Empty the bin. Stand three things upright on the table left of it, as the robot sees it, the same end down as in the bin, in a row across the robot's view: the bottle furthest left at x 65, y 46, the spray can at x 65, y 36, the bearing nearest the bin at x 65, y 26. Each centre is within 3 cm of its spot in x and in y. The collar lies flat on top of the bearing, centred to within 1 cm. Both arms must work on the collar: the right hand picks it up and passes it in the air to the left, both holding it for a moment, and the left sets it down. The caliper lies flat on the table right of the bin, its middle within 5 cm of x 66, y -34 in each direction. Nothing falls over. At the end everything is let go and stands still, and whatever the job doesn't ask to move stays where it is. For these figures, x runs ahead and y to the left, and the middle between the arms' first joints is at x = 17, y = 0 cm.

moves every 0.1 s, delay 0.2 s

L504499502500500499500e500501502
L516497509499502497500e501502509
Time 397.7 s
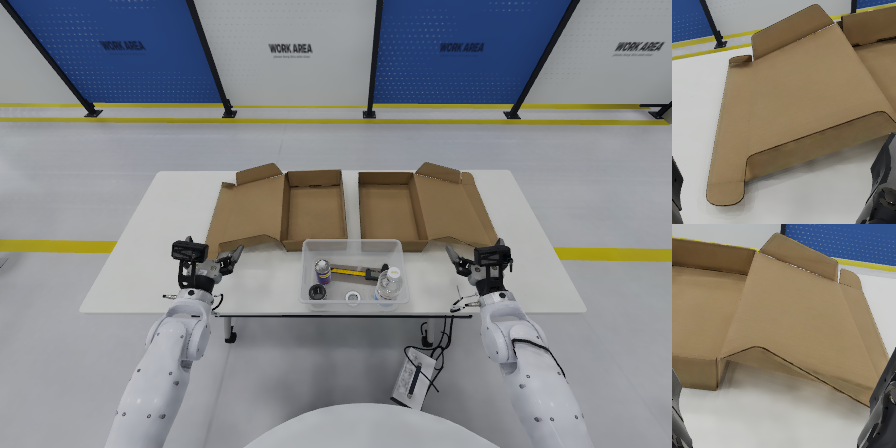C555 R591651343495500600599486505120e596641200 L425648346505501600598519495120e416638203

L535493519497504493500e503504520
L554487526496506490500e504506531
L574481529495509489500e506505539
L591476527493513489500e507503547
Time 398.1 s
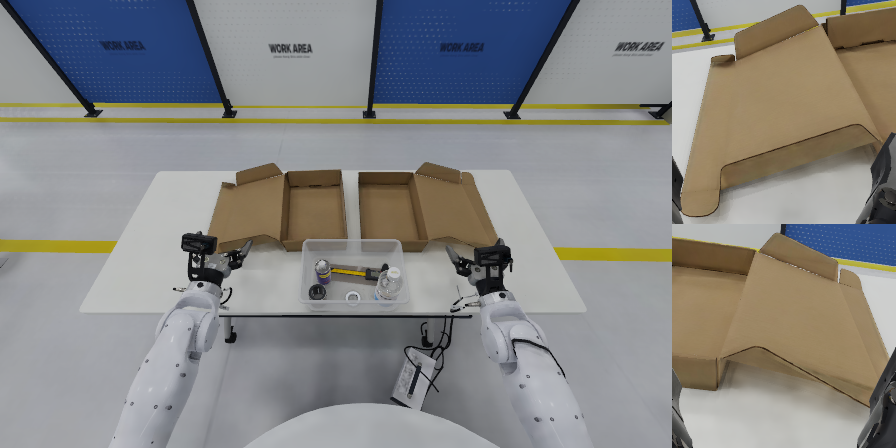C555 R591651343495500600599486505120e596641200 L430648349506504600599515493120e417639206

L605472521490517490500e508499553
L614469510489520493500e508494557
L619469496488522496500e509489560
L618474480486524501500e509483560
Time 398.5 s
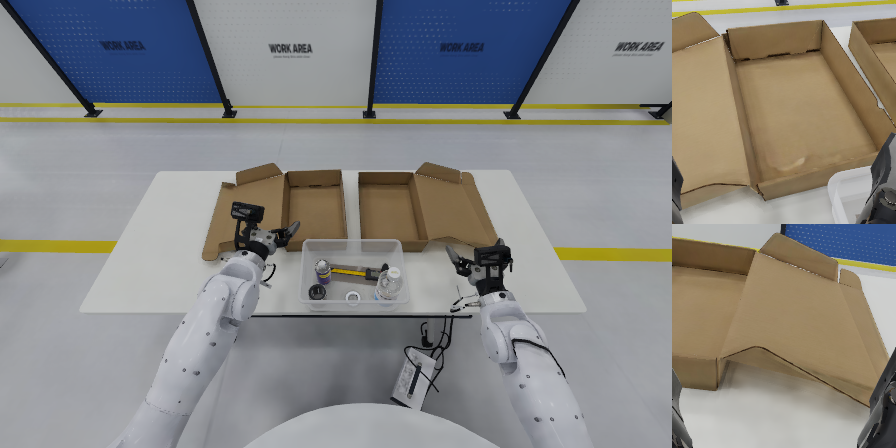C555 R591651343495500600599486505120e596641200 L470640359527517595596496474120e420639227

L610481465486525506500e509477559
L594489453486524511500e508472555
L576500444486522515500e508469550
L556507442487520517500e507467544
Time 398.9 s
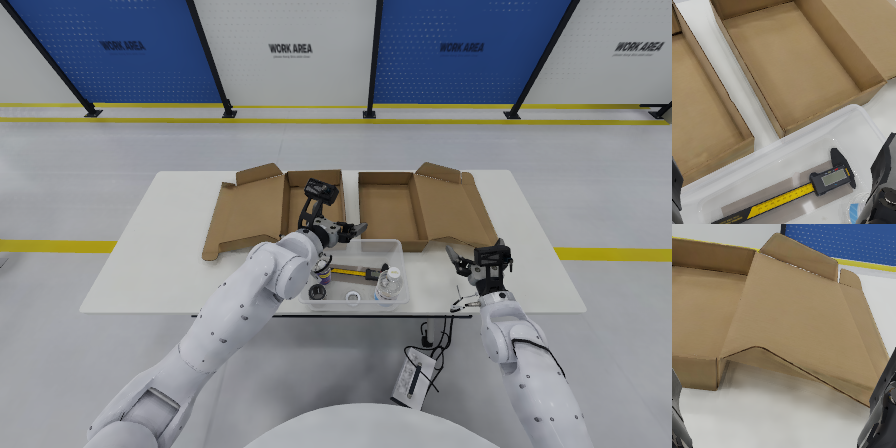C555 R591651343495500600599486505120e596641200 L510633352551534579585489449120e423634247

L537514444489518519500e506467538
L520516452491514519500e505469531
L508516461493510517500e505473524
L501513472495507514500e504479517
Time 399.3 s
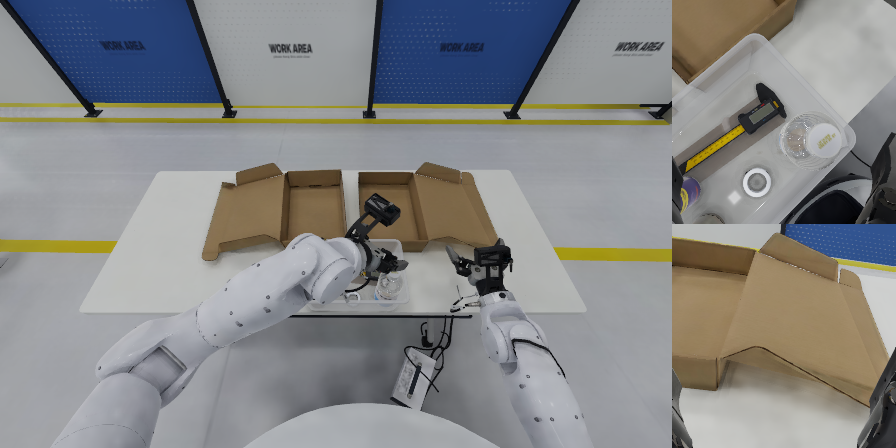C555 R591651343495500600599486505120e596641200 L533637328558561553570494429120e426621265

L499507483497504508500e502487510
L500502493499502503500e501495504
hold
hold
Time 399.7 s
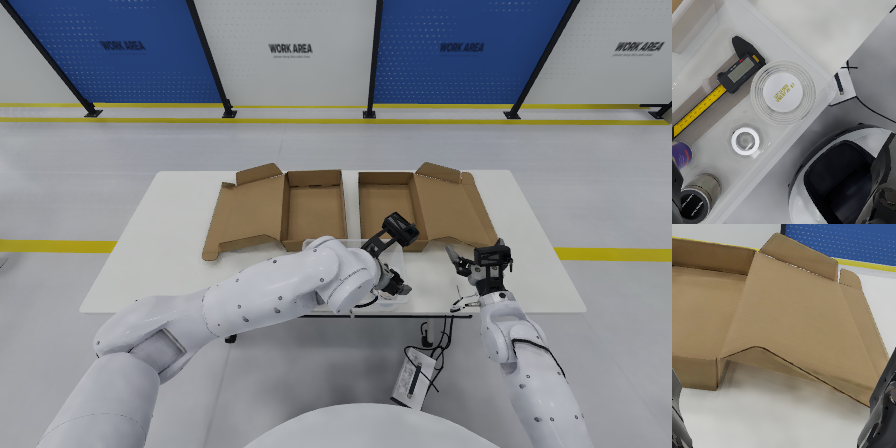C555 R591651343495500600599486505120e596641200 L534643316550576542563501422120e427613272

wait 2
L502510502
L504520504
L504526504
L504525503
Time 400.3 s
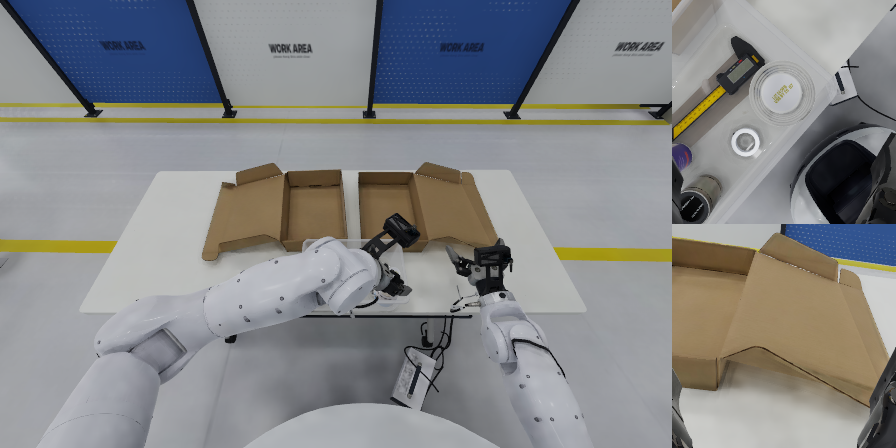C555 R591651343495500600599486505120e596641200 L535645316550576542562502422120e427613272

L503524503
L503523503
L503522502
L503522502
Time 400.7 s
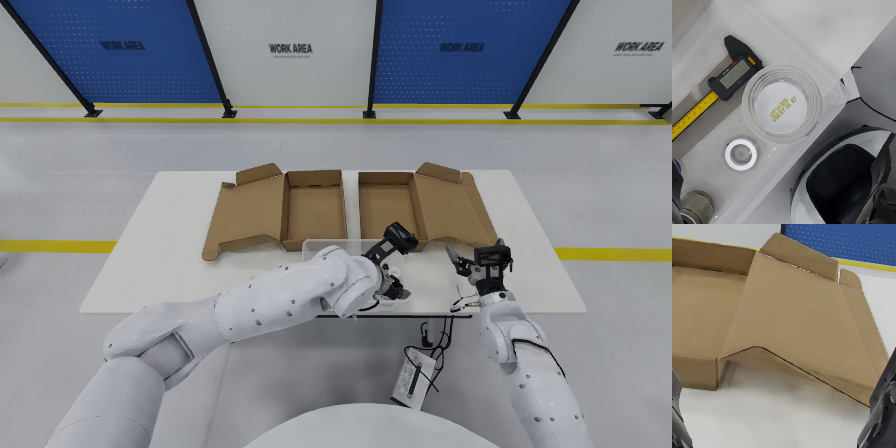C555 R591651343495500600599486505120e596641200 L536654318550576541562501422120e429616270

L503522502
L502521502
L501518501
L500517500
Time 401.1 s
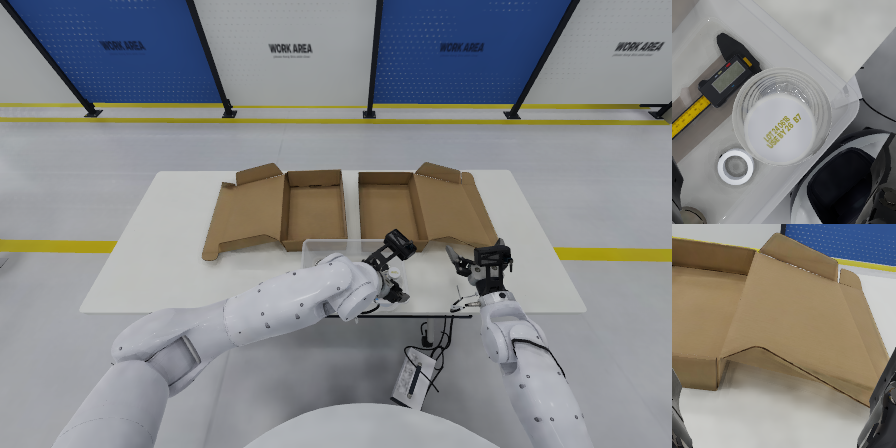C555 R591651343495500600599486505120e596641200 L538661319550576541562501422120e430618269

L500510500500500500460
L500504499500500500460
L500500500500500500460
L500501500500500500460
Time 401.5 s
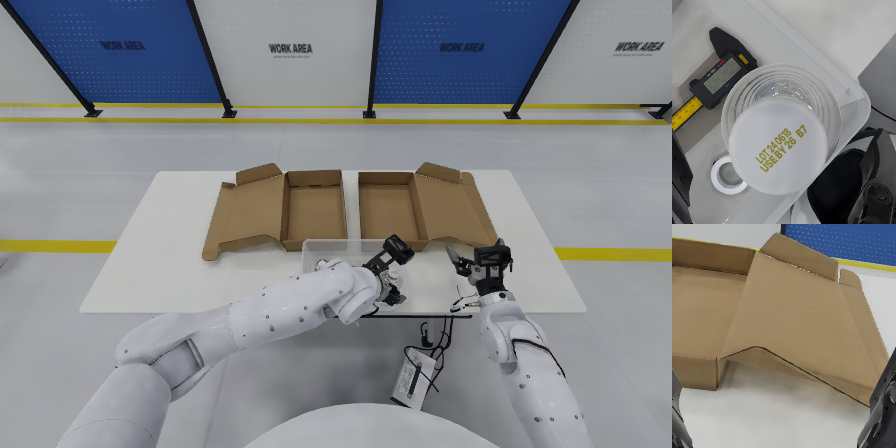C555 R591651343495500600599486505120e596641200 L538667319550576541562501422099e431620268

L500501500500500500460
L500501500500500500460
L500501500500500500460
L500500500500500500460
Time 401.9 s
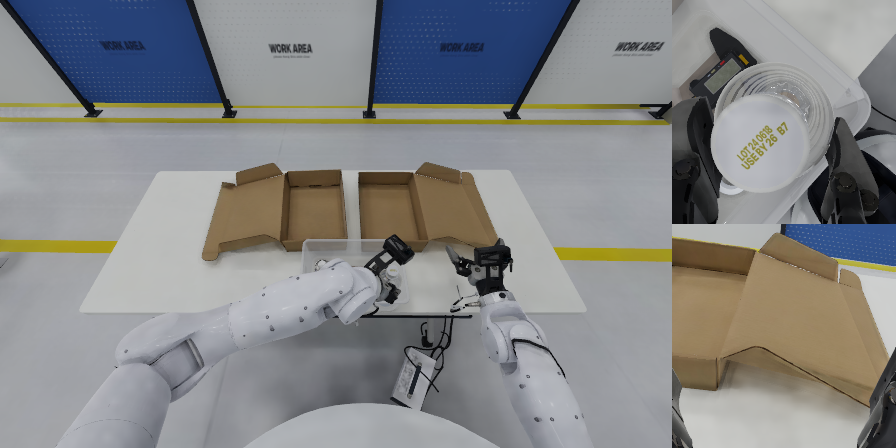C555 R591651343495500600599486505120e596641200 L538667319550576541562501422066e431620268

L500484500
L500467500
L502449502
L501442502
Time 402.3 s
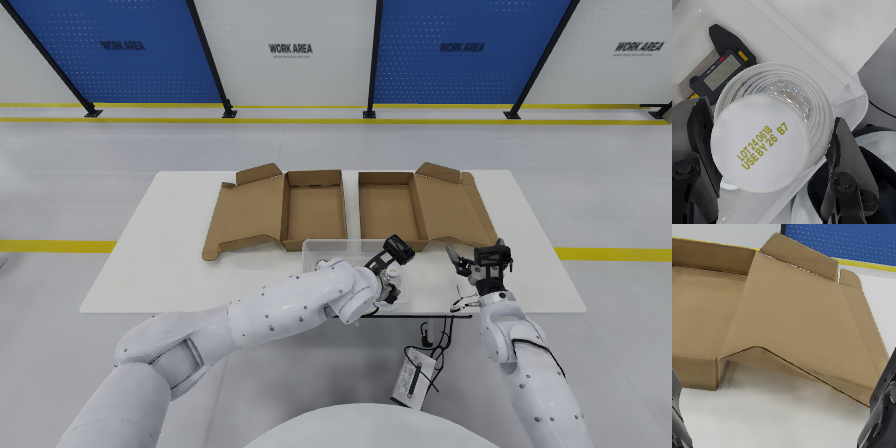C555 R591651343495500600599486505120e596641200 L537666318549577541562502422066e431620268

L502439502
L502439502
L502462501
L502485501
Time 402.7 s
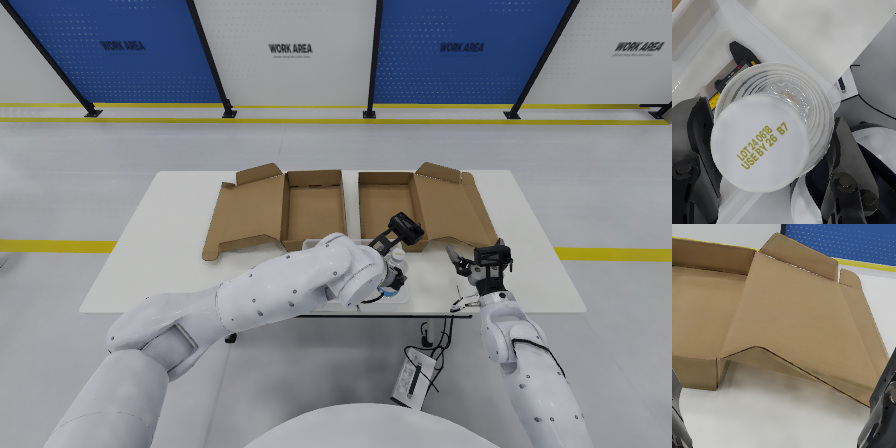C555 R591651343495500600599486505120e596641200 L537644319549577541562501422066e431612274

hold
Le499496502
L486499501500498500490
L471499504500497500490
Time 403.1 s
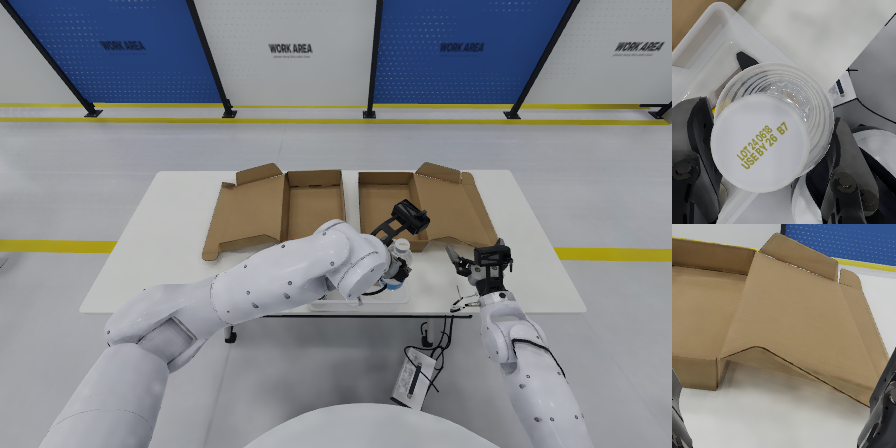C555 R591651343495500600599486505120e596641200 L538637319550576541562502422066e431609275

L465498505500497499490
L466498503500497499490
L465498503500497500490
L465498503500497500490
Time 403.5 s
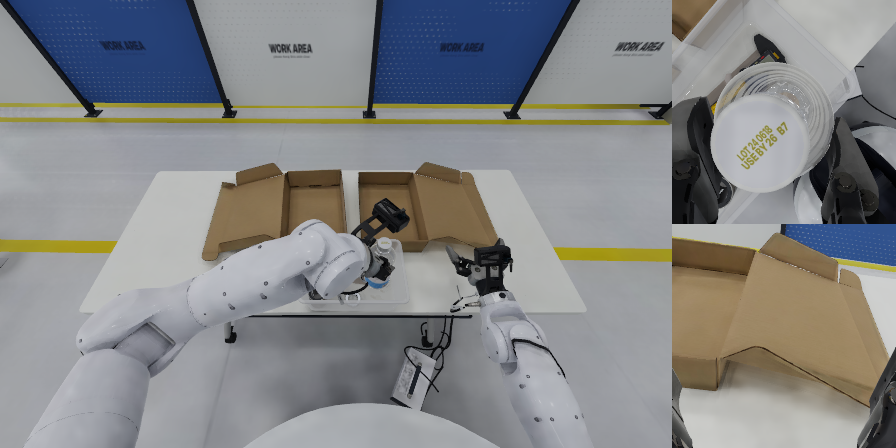C555 R591651343495500600599486505120e596641200 L527637321548576543565502424066e422608273

L465498505500497499490e470491487
L466498504500497499490e470489486
L464497505501496500490
L465497504501497500490
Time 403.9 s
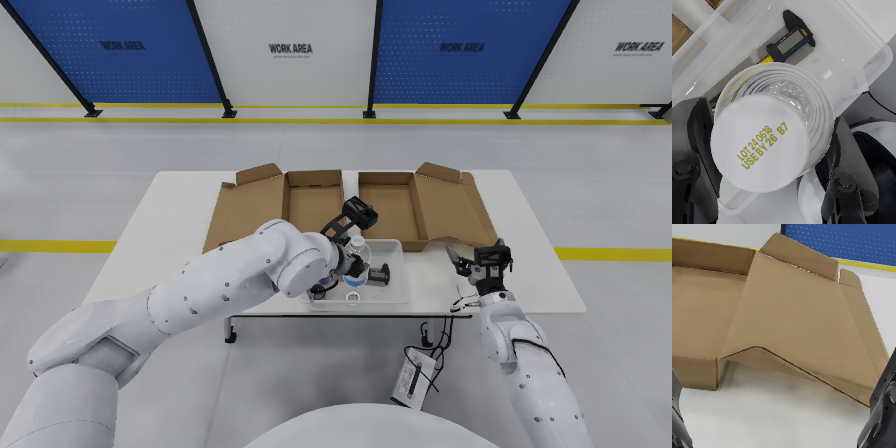C555 R591651343495500600599486505120e596641200 L513637322547576545568501427066e411607267

L465498504500497500490
L465499504500497500490
L465498504500497499490
L465499504500496499490
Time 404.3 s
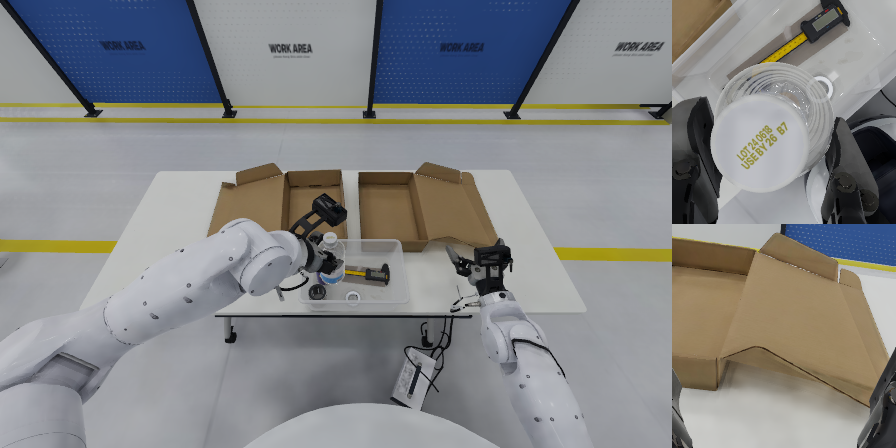C555 R591651343495500600599486505120e596641200 L498637325544576547572502430066e401603261

L465499504500496500490
L465499504500497500490
L465499505501497500490
L464500505500496500490
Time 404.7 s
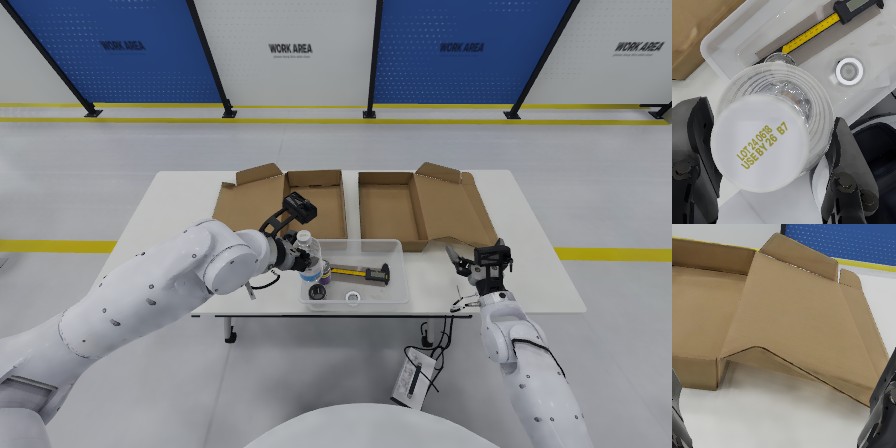C555 R591651343495500600599486505120e596641200 L484637326542576549575501433066e392600252

L465500504500496500490
L464500505500496499490
L463502505500497499490
L462502506500496500490
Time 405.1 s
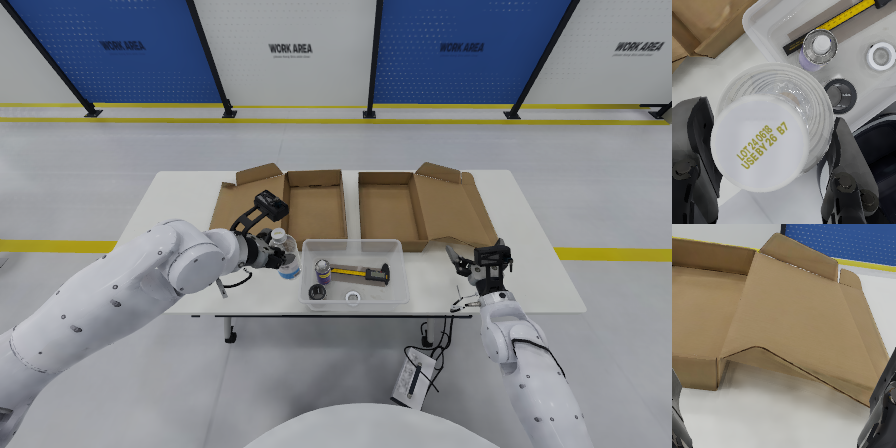C555 R591651343495500600599486505120e596641200 L470638328540576551577501437066e386595244

L463502505500496501490
L464502505500496500490
L464504505500496500490
L463504506500496500490
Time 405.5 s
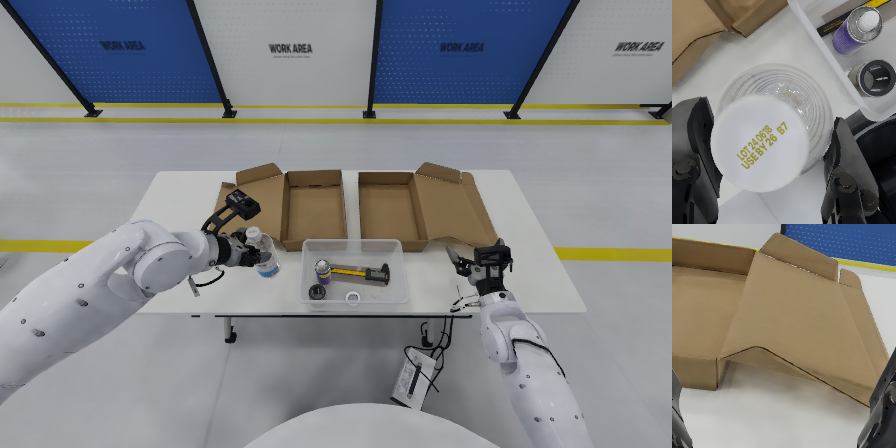C555 R591651343495500600599486505120e596641200 L456639330538576552580501440066e381590236

L463505505500496500490
L462505506500496500490
L463506505500496500490
L464506505500496500490
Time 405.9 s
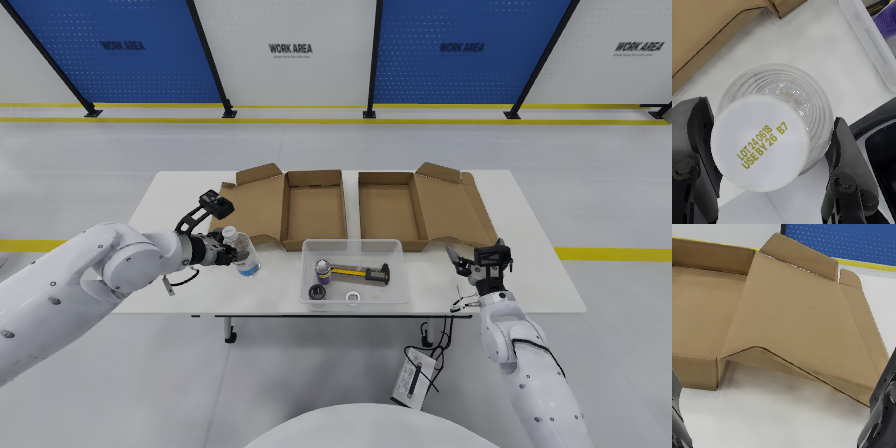C555 R591651343495500600599486505120e596641200 L441641332536576554583501444066e378585230

L464508504500496500490
L464510504500496500490
L464512504499496500490
L465513504499496500490
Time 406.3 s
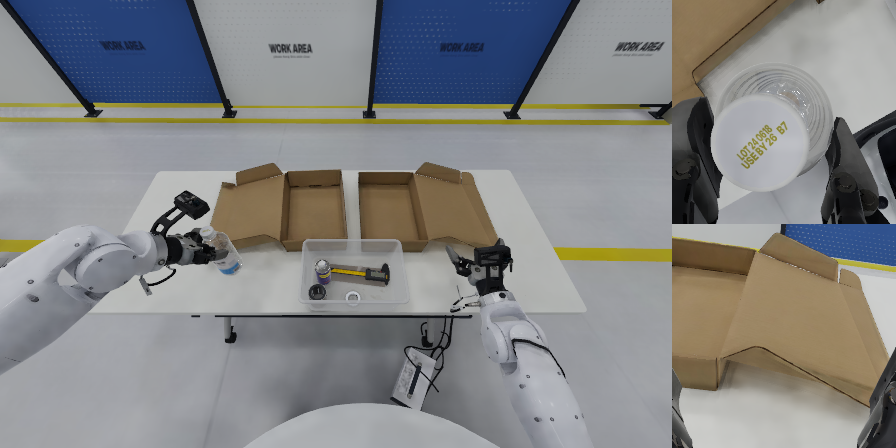C555 R591651343495500600599486505120e596641200 L427643334533576556585502448066e377582227

L465515505500496500490
L466516504500497500490
L467520503500497500490
L469522504500496500490
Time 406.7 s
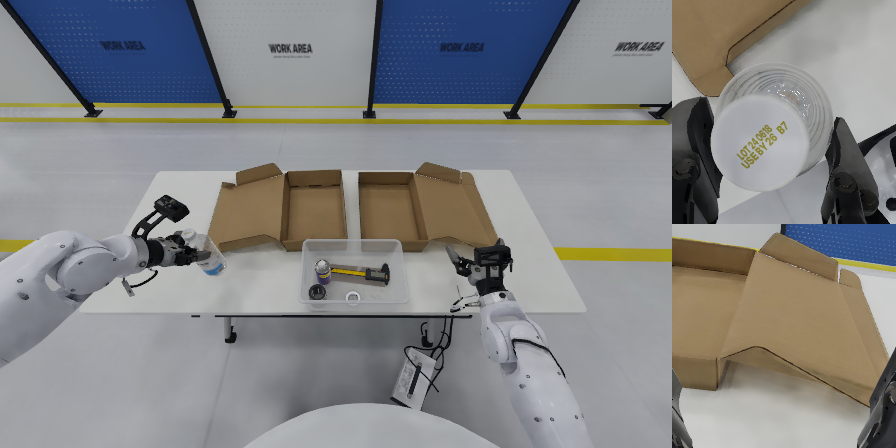C555 R591651343495500600599486505120e596641200 L414648336531576557587501451066e377581225

L482515501
L487515501
L488516502
L486520501499498501490
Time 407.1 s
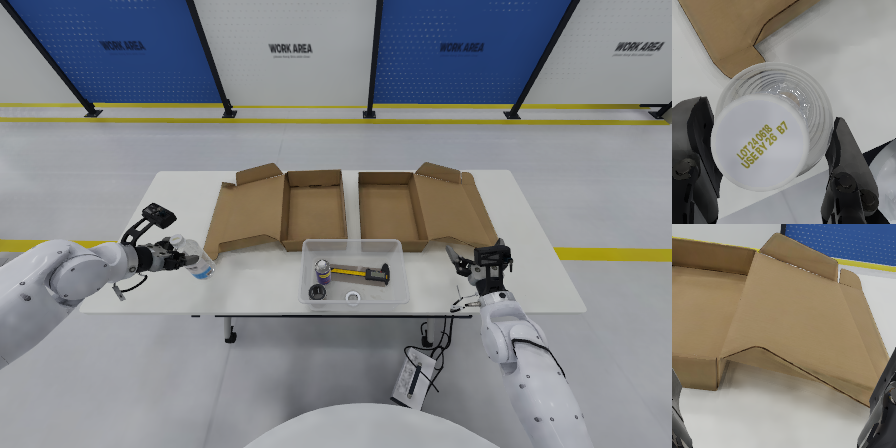C555 R591651343495500600599486505120e596641200 L405655337529576558589501455066e377582226

L492511501
L496509501
L497510501
L497512499
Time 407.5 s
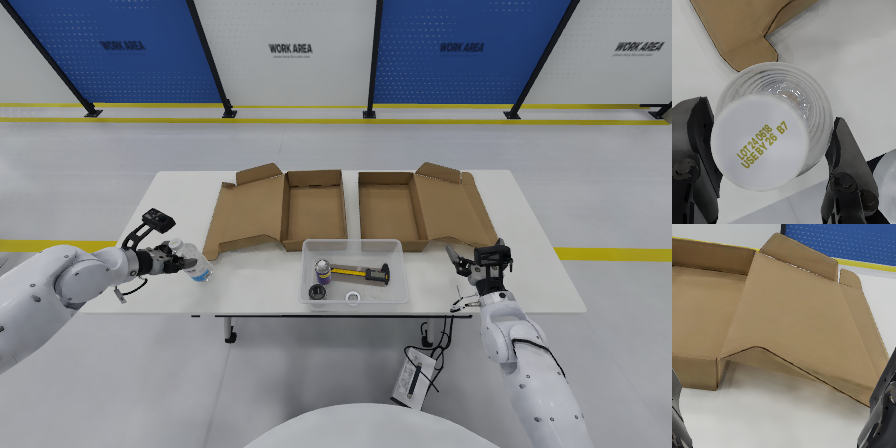C555 R591651343495500600599486505120e596641200 L401661338528576559589502455066e378585227

L498509500
L498508500
L499508500
L498508500
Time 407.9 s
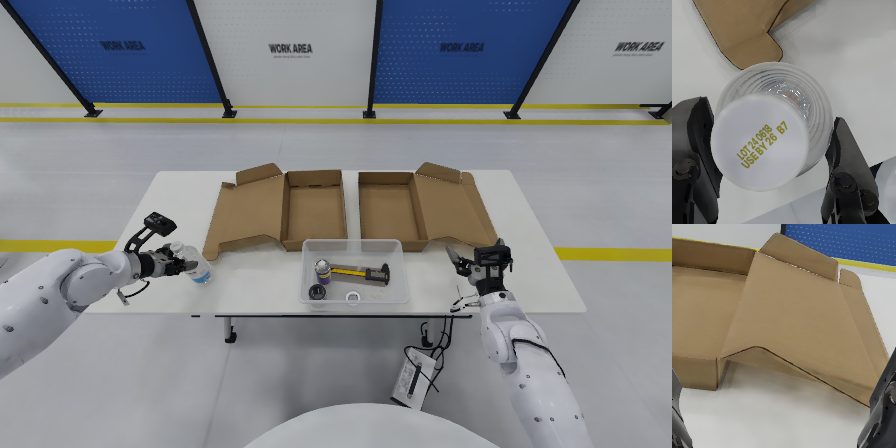C555 R591651343495500600599486505120e596641200 L400665338528576559590502455066e378586228

L498507500
L499504500
hold
hold
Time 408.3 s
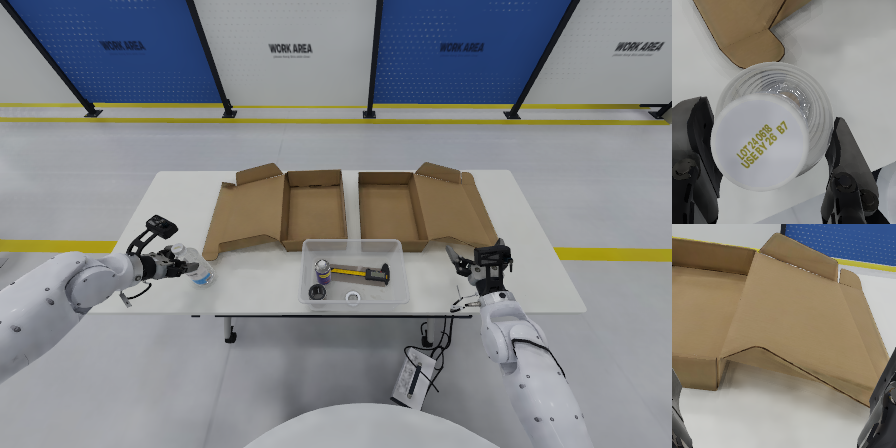C555 R591651343495500600599486505120e596641200 L399667338528576559590502455066e378588229

hold
L500500501500500500530
L500500500500500500530
L500500500500500500525
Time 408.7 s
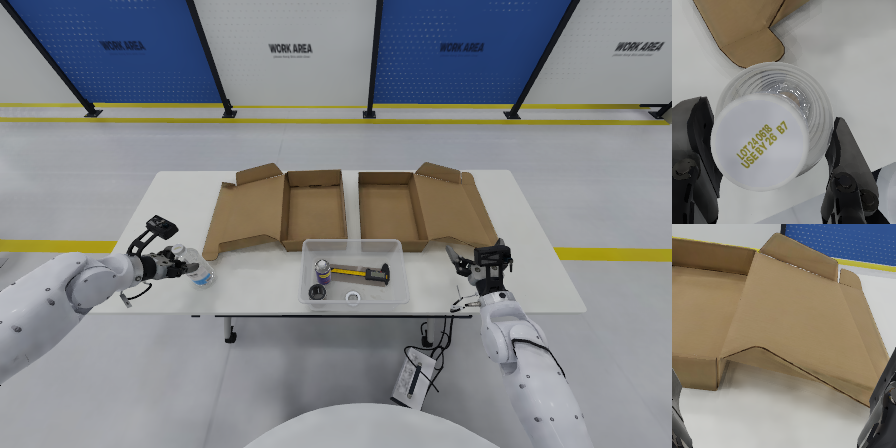C555 R591651343495500600599486505120e596641200 L399668338528576559590502455067e379588229

L500500500500500500507
hold
hold
hold
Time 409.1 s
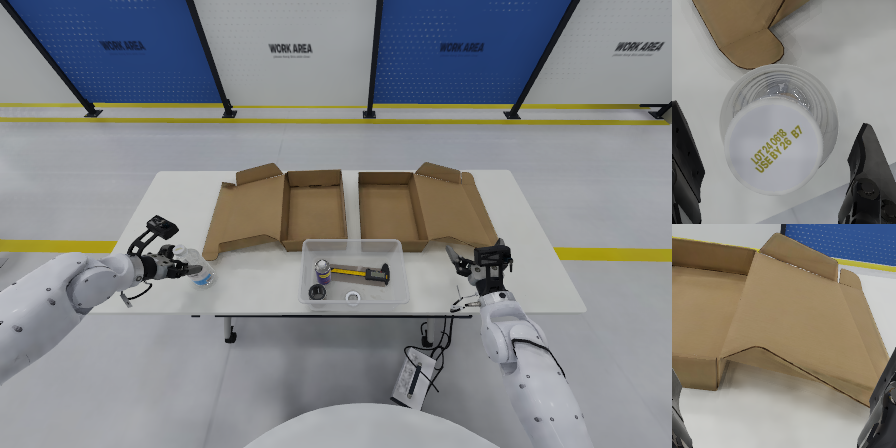C555 R591651343495500600599486505120e596641200 L399668338528576559590502455094e378587228

L498482497
L496464494
L496447494
L498442493
L511456495500503501466
L523471497498505503466
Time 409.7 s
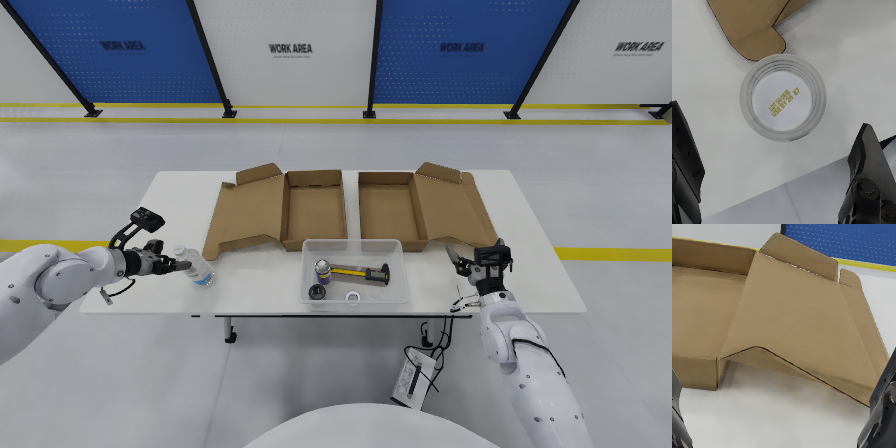C555 R591651343495500600599486505120e596641200 L397657335527577558590501456094e377581225

L534489499497507503477
L537497503497507504494
L538504502496507504500
L538502503497508504500
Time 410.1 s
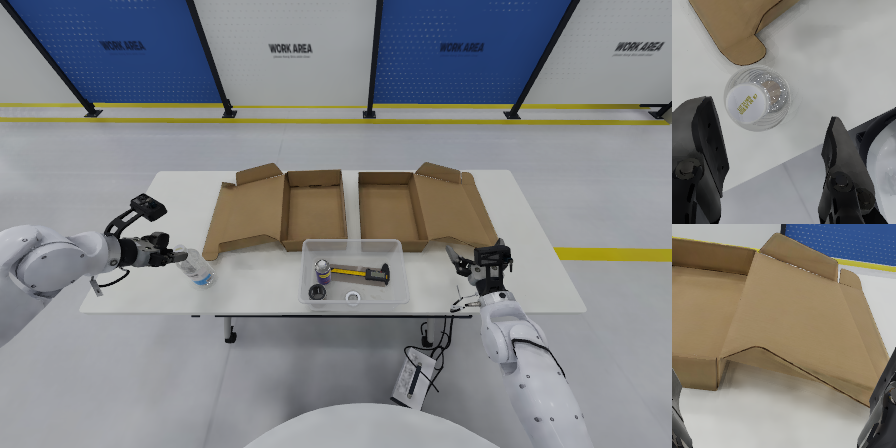C555 R591651343495500600599486505120e596641200 L405646333527580553587503450061e377578224

L536502503497508504500
L536502503497507504500
L536503503497507504500
L537503502496507504500
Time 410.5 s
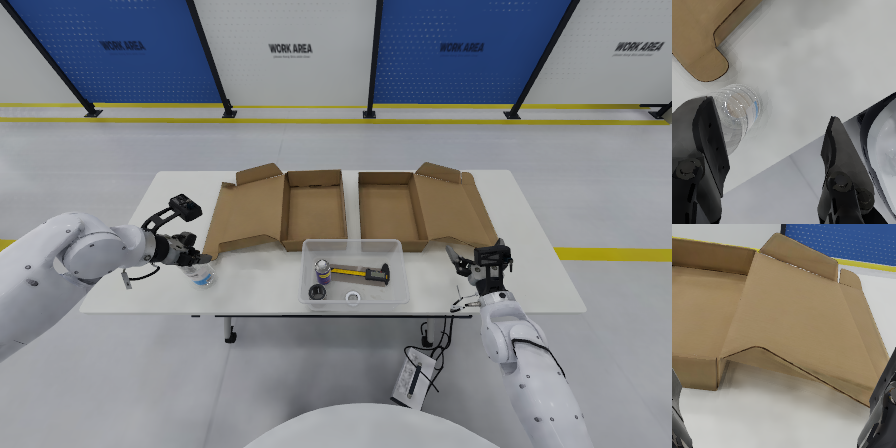C555 R591651343495500600599486505120e596641200 L420648333527585545581506441061e379585231

L536504501496507504500
L536504502497507504500
L536505501496507504500
L537504501496508504500
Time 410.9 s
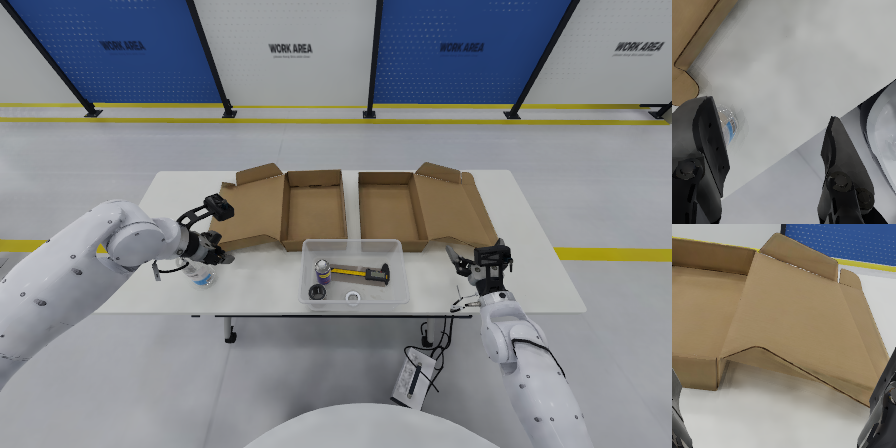C555 R591651343495500600599486505120e596641200 L432650333525589538575507434061e382591239

L535504502496507504500
L533504502496506504500
L534505502496507504500
L534505502496507504500e519497528
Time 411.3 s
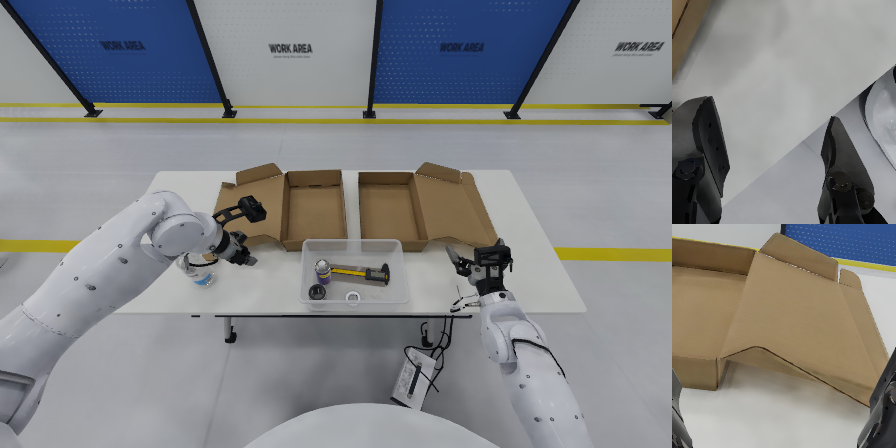C555 R591651343495500600599486505120e596641200 L447653333523593529567507426061e389596250

L534505502496507504500e519492528
L532504502496507505500
L533505502496507505500
L534506502496506505500
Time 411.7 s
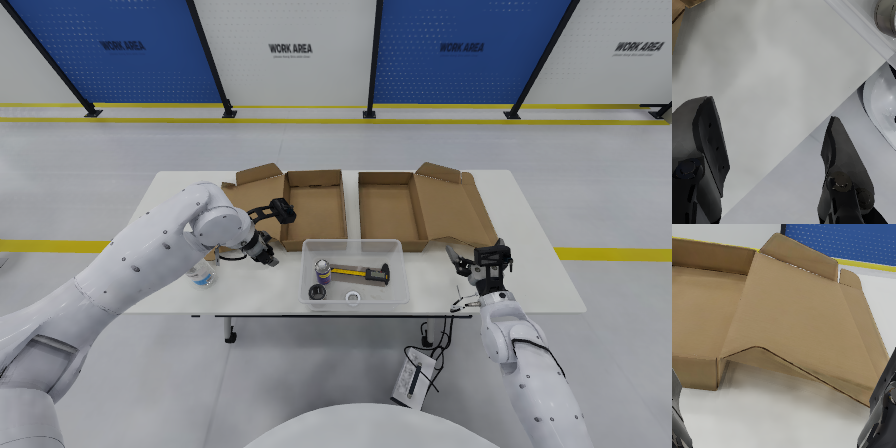C555 R591651343495500600599486505120e596641200 L461655333520596522559506419061e398597261

L533506502496506505500e526487527
L533505502496507504500e527482526
L528504503497506505500
L524504501497505504500
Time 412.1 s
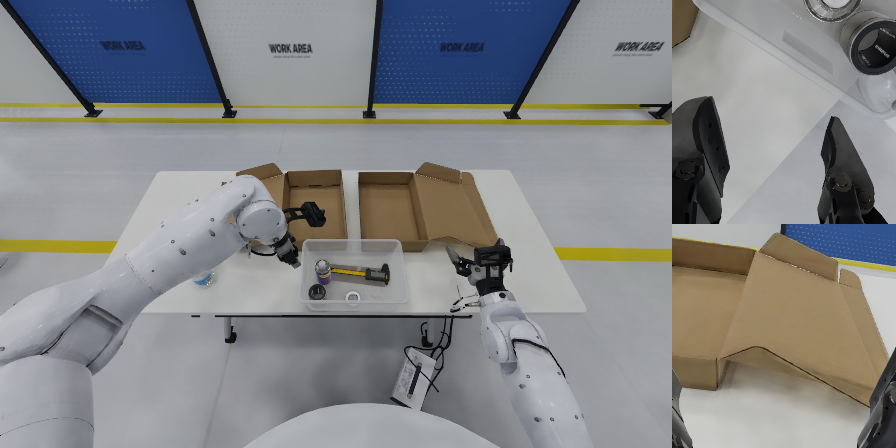C555 R591651343495500600599486505120e596641200 L474658333516598515551504414061e407596270

L520503501497504503500
L511501501498502502500e511482511
L509501501499502501500e509478510
L506501503499502503500
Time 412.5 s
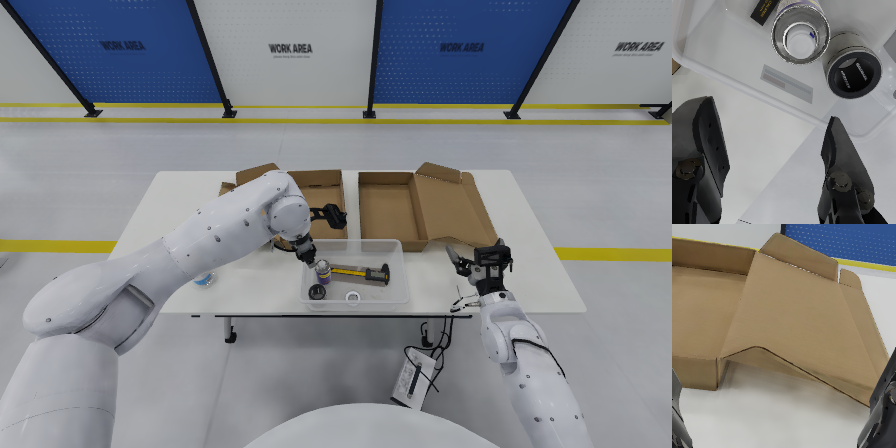C555 R591651343495500600599486505120e596641200 L485660333512599509544503410061e418593278

L509501501499502502500
L509501500499501501500
L507500501499501501500e509484506
L507501501499502501500e510481507
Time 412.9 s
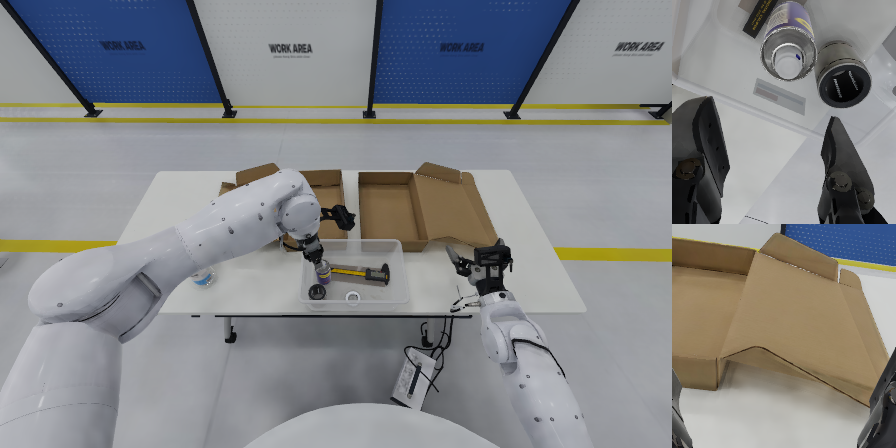C555 R591651343495500600599486505120e596641200 L488660333510599507542502409061e422588280

L504500503
L504501501499501502500
L504500500
Le503492502
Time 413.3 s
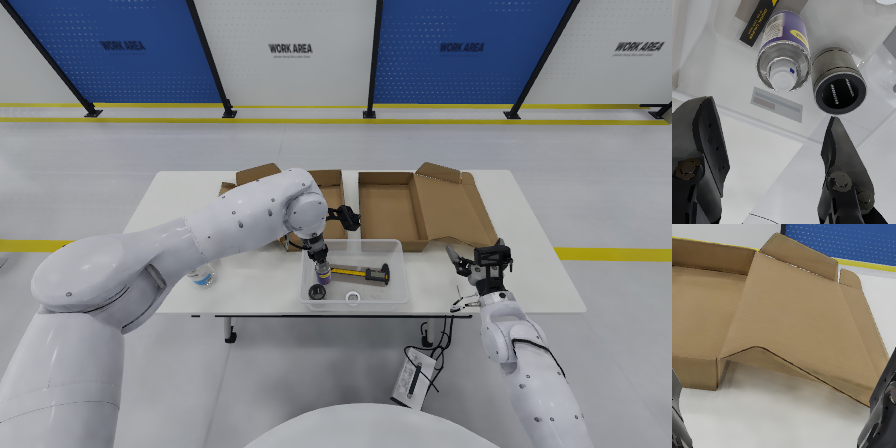C555 R591651343495500600599486505120e596641200 L491661334509599506540502408061e425583283

Le500492501
L499499501
hold
hold
